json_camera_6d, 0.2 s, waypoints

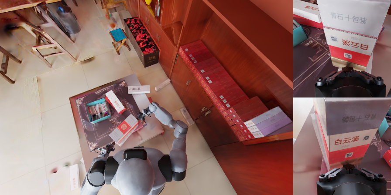R -120 249 1462, -66 52 54, -47 -85 25, 0. L -319 447 1372, 26 -29 92, 93 34 -15, 0. Camera 1551, 0 -42 -91
{"right": {"position": [-0.120, 0.249, 1.462], "rotation": [-0.589, 0.082, -0.804, -0.466, -0.848, 0.254], "gripper": 0.000}, "left": {"position": [-0.319, 0.447, 1.372], "rotation": [0.274, -0.892, -0.359, 0.927, 0.345, -0.148], "gripper": 0.000}}

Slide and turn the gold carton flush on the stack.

{"right": {"position": [-0.146, 0.268, 1.445], "rotation": [-0.531, 0.093, -0.842, -0.520, -0.820, 0.238], "gripper": 0.000}, "left": {"position": [-0.300, 0.430, 1.355], "rotation": [0.242, -0.877, -0.416, 0.930, 0.332, -0.158], "gripper": 0.000}}
